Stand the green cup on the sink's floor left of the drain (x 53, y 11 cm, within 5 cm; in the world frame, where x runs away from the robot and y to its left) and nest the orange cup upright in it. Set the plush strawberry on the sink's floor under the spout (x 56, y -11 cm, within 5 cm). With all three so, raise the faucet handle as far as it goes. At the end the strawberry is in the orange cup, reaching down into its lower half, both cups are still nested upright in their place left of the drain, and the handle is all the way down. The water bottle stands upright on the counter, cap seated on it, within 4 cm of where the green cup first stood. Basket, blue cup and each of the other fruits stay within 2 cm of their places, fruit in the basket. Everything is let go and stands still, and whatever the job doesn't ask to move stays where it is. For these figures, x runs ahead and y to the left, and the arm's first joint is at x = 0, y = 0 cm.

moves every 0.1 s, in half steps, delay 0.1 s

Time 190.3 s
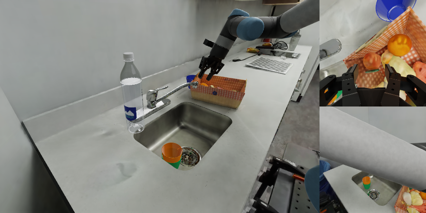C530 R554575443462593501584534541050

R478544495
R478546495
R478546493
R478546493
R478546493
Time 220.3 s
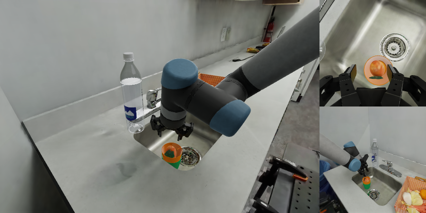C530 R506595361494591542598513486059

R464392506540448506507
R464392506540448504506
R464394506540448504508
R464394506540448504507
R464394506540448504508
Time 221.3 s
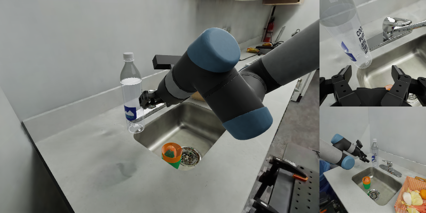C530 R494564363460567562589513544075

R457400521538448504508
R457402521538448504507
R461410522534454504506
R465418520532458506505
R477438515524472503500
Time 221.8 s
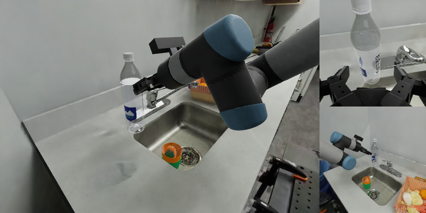C530 R487551366442555560573504568083

R485458511516482503500
R494472508510490503500
R498482506504496502500
R500486504
R502490504
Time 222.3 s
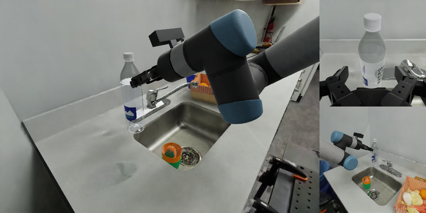C530 R485547367437551558568500574085

R502492502
R502494502
hold
hold
hold
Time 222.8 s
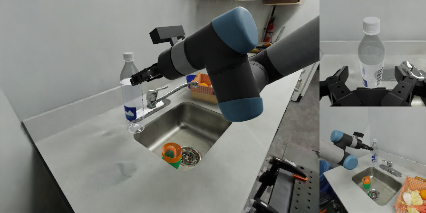C530 R486545367436550559568500573085

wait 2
R492508506
R485512511
R479518517
R475522521
R473526524
R473526524
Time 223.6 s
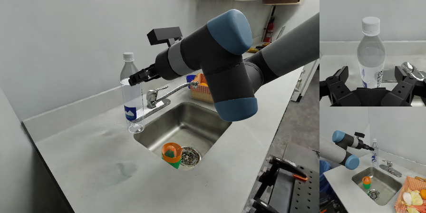C530 R483547369436550559568501573085

R470528526
R470528526
R470528526
R470528526
R470528526
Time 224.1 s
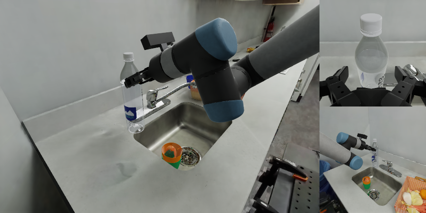C530 R479550373436550559568501573085

R472528526
R472528526
R472528526
R472528526
R472528526
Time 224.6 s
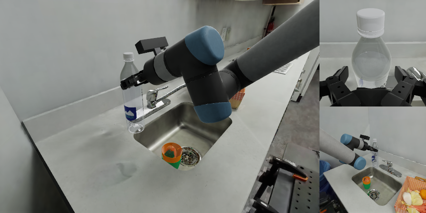C530 R475553377436550559568501573085

R477524521
R481520517
R483518513
R489516509500500498460
R492512508500500498460
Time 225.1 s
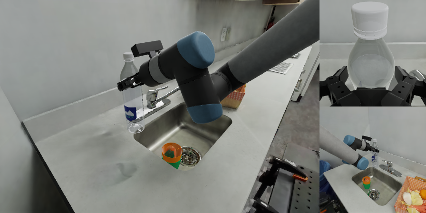C530 R472556380436550559568501573085

R494510504500500498460
R496510502
R496510502500498500460
R498512500500498500460
R498494500500498500460
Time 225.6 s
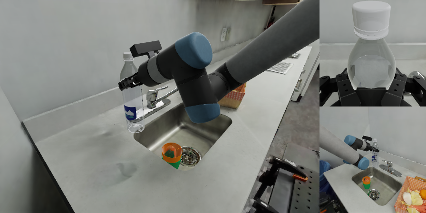C530 R471556381436550559568500573062

R500476498500500498460
R500460498498500498460
R502444496
R500448498
R500460498
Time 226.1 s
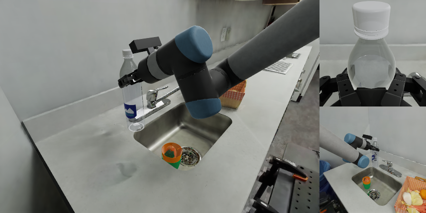C530 R472552380437551558568500573062

R498472498
R498482498
R498486498
R498490498
R498490498
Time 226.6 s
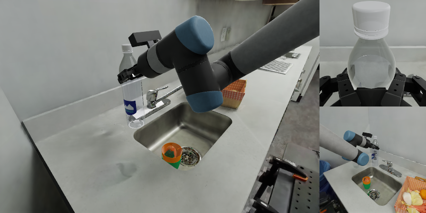C530 R472549380437551558568500573062

R498494498
R498496498
hold
hold
hold
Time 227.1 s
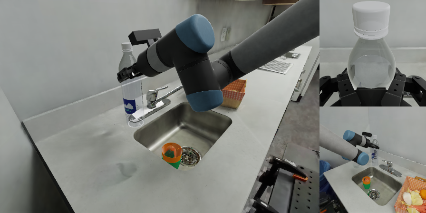C530 R472548380437550559568500573062

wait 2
R478506427500482500490
R446512256500440500490
R448514261500440500490
R458512293500448498490
R470516198500426500490
R482512261500442500490
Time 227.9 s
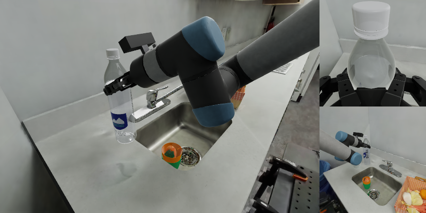C530 R465549353424550542549500587062

R494514229500434500490
R502510300500452500490
R506508364500468500490
R507508420500482500490
R506506460500490498490
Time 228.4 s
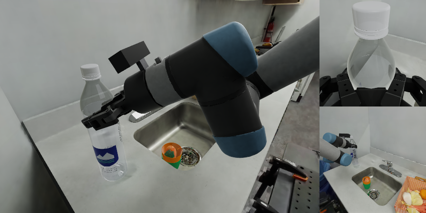C530 R464550321416550521524500597062

R505506480
R505506490
R502506494
R502504498
hold
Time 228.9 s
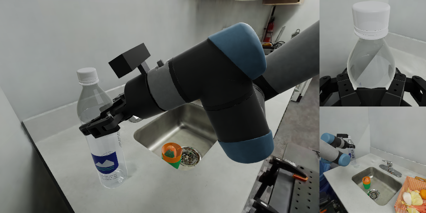C530 R464550319416550519522500598062

hold
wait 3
R500508504
R500516502
R500522502
R500530502
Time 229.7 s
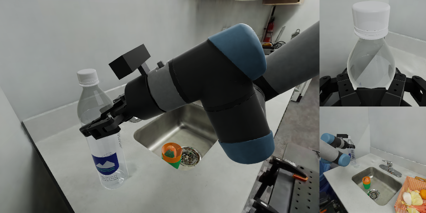C530 R464551318416550519522500598062

R500528502
R500524502
R500520502
R500516502
R500516502
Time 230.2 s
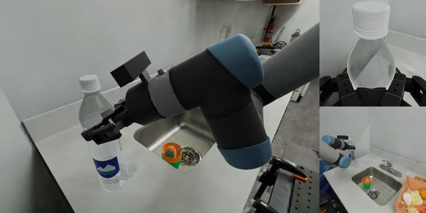C530 R464554318416550519522500598062

R500514502
R500514502500500500523
R500512502500500500523
R500512502500502500523
R500510502498502500523
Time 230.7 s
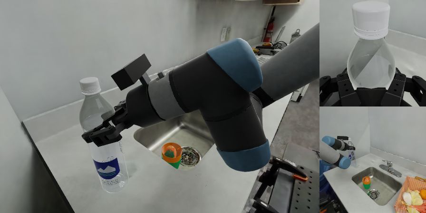C530 R464555318415550519522500598062

R514496499498502500523
R528484496498500500508
R545470491
R557458489
R565450488
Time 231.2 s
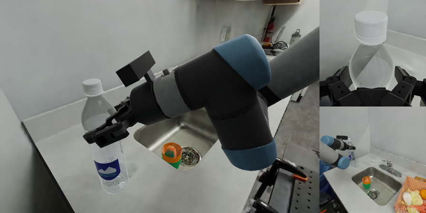C530 R467553318415549519522500598084

R569446486
R569446486
R567448488
R551464491
R534478494
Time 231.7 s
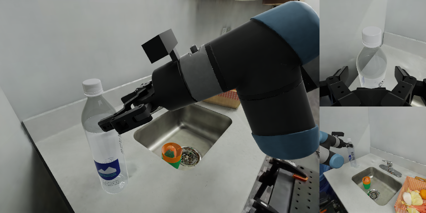C530 R477543316415549519522500598084

R520492497
R510500499
R506504500
R504506502
R502508502
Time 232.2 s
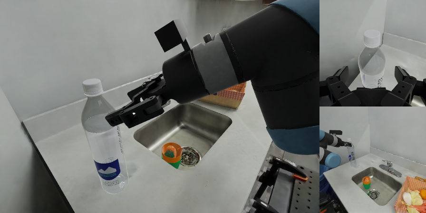C530 R480541315415549519522500598084

R502506502
R500504502
hold
hold
hold
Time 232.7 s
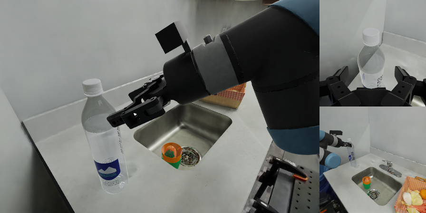C530 R480542315415550519522500598084

hold
hold
hold
hold
hold
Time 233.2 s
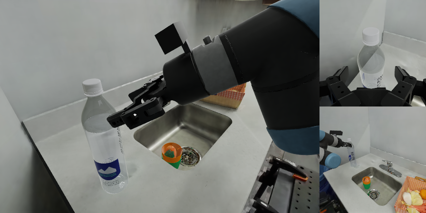C530 R480542315415550519522501598084

hold
hold
hold
hold
hold
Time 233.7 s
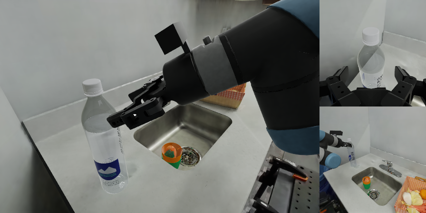C530 R480542315415550519522500598084

done
